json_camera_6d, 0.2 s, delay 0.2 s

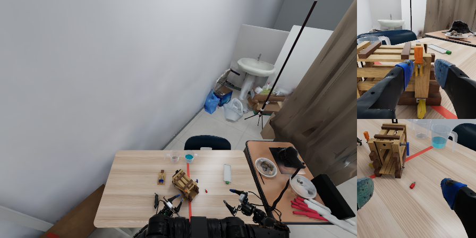R 317 495 971, -74 -31 60, 66 -54 53, 79. L 16 526 1011, 71 -60 37, 70 51 -51, 26. Camera 1221, 1 -71 -71
{"right": {"position": [0.317, 0.495, 0.971], "rotation": [-0.159, -0.787, -0.596, 0.656, -0.535, 0.532], "gripper": 0.079}, "left": {"position": [0.016, 0.526, 1.011], "rotation": [-0.119, -0.615, -0.780, 0.695, 0.509, -0.508], "gripper": 0.026}}

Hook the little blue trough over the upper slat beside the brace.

{"right": {"position": [0.317, 0.495, 0.971], "rotation": [-0.160, -0.787, -0.595, 0.657, -0.535, 0.531], "gripper": 0.080}, "left": {"position": [0.014, 0.524, 1.011], "rotation": [-0.121, -0.608, -0.785, 0.707, 0.502, -0.498], "gripper": 0.027}}
